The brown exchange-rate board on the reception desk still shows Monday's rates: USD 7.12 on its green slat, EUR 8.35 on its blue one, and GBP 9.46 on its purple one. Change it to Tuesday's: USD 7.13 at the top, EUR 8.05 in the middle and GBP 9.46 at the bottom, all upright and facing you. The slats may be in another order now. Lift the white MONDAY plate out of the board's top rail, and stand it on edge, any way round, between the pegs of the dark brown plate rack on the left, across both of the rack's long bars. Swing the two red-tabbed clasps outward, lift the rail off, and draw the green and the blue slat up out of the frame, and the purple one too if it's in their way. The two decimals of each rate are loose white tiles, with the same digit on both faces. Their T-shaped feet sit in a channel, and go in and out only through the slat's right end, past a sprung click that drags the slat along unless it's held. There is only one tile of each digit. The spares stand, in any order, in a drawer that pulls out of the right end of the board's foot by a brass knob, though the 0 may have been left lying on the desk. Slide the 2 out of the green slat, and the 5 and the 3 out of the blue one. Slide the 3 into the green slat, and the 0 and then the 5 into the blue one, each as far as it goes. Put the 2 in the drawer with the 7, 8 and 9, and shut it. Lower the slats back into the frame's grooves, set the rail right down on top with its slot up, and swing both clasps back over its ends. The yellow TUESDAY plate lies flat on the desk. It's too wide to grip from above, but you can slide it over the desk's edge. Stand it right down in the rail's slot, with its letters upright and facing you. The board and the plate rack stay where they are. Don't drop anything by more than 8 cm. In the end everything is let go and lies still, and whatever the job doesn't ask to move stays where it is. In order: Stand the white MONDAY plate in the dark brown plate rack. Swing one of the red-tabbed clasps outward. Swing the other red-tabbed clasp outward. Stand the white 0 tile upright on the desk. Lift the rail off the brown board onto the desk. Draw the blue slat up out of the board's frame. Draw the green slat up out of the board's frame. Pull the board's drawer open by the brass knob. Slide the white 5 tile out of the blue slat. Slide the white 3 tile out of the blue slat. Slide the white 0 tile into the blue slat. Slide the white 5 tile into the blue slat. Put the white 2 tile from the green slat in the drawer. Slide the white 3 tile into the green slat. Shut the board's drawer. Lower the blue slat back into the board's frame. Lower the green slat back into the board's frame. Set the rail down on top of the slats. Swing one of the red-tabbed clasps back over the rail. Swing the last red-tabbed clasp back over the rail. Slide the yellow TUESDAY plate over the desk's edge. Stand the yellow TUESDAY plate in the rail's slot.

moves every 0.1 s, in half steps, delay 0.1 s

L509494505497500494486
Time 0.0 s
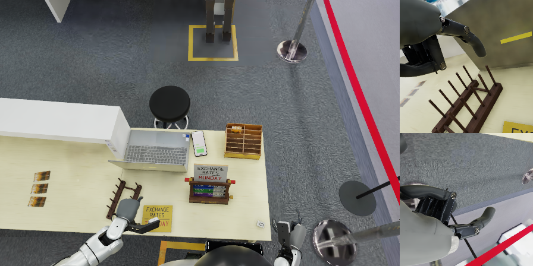C561 R602801310477536590596492528098e596776206 L434802318498597523494523403105e382745243

L517488512495500490486
L522484518497500488500
L524482518497500488500e516522497
L524484516495500488500e520526494
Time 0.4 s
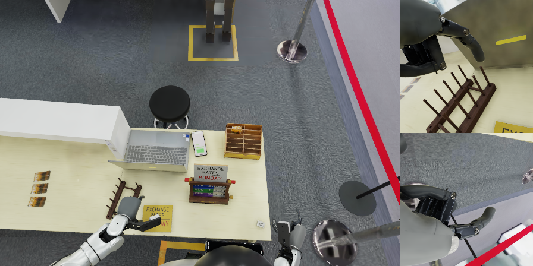C561 R602801310477536590596492528098e596776206 L437799321504598520496520402091e383746244

L529492507493500487500
L518494504497500492500
L515488511499500492493
L519486514497500490493
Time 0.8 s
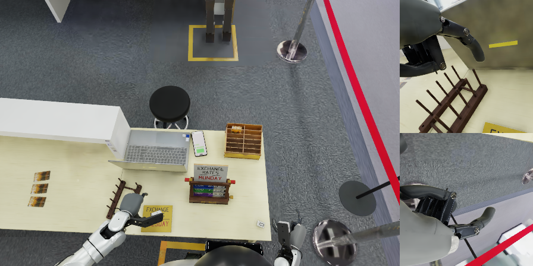C561 R602801310477536590596492528098e596776206 L441797322511598516497517401090e386749244

L522484518495500488500e518522504
L522484518495498488500e522524502
L527488512495498486500
L525486514495500486500
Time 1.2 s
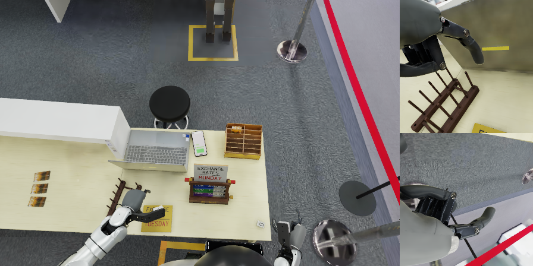C561 R602801310477536590596492528098e596776206 L445795325519597513499513401086e388752245

L513490513499500492500
L513490513499500494493
L517488514495500490493
L522484516495498488500e523520508
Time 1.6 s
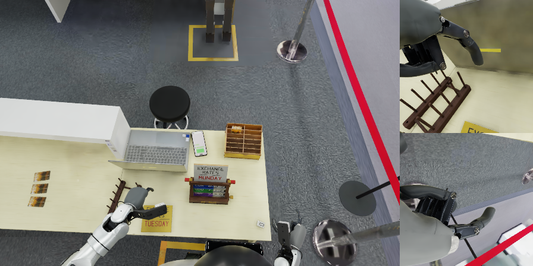C561 R602801310477536590596492528098e596776206 L449793328525596510500511401080e391754247

L522484518497498488500e525522506
L527488514495500486500
L524486516495500488500
L513488513499500494500
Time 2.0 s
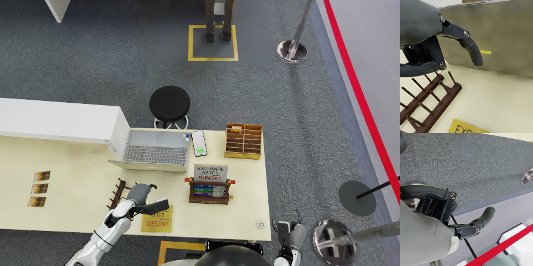C561 R602801310477536590596492528098e596776206 L453790331533594507501507400078e394757249

L513488511497500492493
L517488514495500488493
L520484518497498488500e525518512
L522484518497498488500e527518512
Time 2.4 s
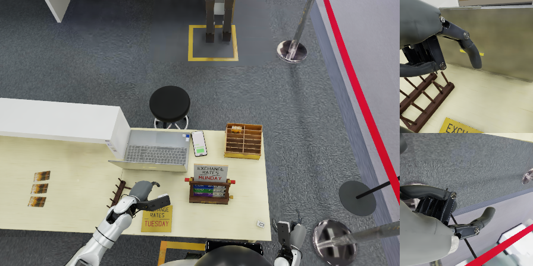C561 R602801310477536590596492528098e596776206 L456788333538592504501504400071e396758252

L527486514495500488500
L525486514495500488500
L513490511497500492500
L513490511497500492493
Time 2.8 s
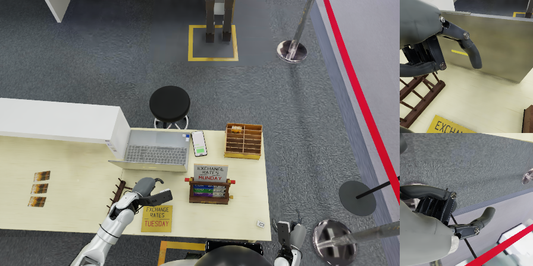C561 R602801310477536590596492528098e596776206 L460785335546589502502501400071e401761254

L517486514495500490493
L522484518495500488500
L522484518497498488500e531514513
L522484516497498488500e531516511
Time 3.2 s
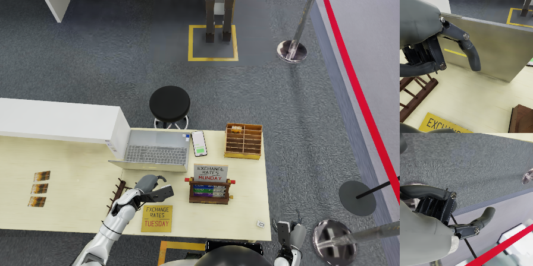C561 R602801310477536590596492528098e596776206 L464782338552585499502497400065e404762257

L527486514495500486500
L515490511497500492500
L513490511497500494493
L517488512495500490493
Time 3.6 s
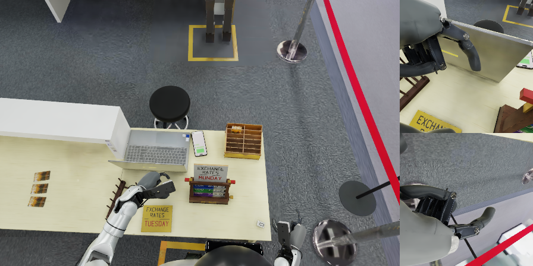C561 R602801310477536590596492528098e596776206 L467780341558582497502495400065e408764259

L522484516495498488500
L522484518495498488500
L524484516495500488500
L522484516495500488500
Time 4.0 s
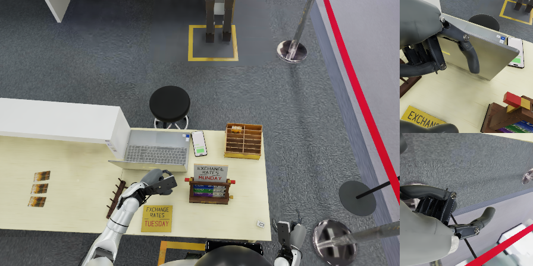C561 R602801310477536590596492528098e596776206 L472778343564576494502490401058e412765262

L513490511497500492500e525508508
L515490511497500492493e527508508
L523488512495500488493
L523486514495500488500
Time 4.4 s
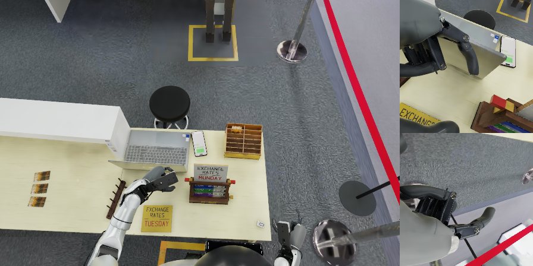C561 R602801310477536590596492528098e596776206 L475775346569572492502487401052e416766265

L522484516497500488500
L524484516495500488500
L524484516495498488500
L515488511497500492500
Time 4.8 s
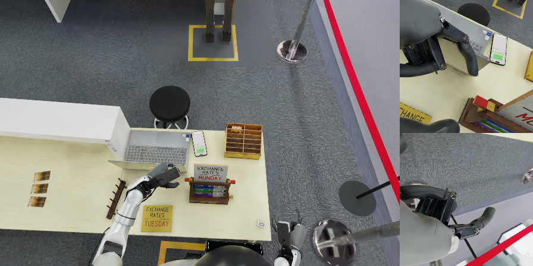C561 R602801310477536590596492528098e596776206 L479773348574566490501484401051e420766267

L515490511497500492493
L517486514497500488493
L523484514495500486500
L522484516495498488500
